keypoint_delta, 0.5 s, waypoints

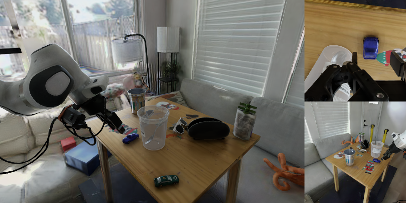R -137 339 554, 45 86 23, -67 16 73, 57. Camera 413, -1 39 92, 100 2 0

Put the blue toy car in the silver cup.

R524553514494503499501501494
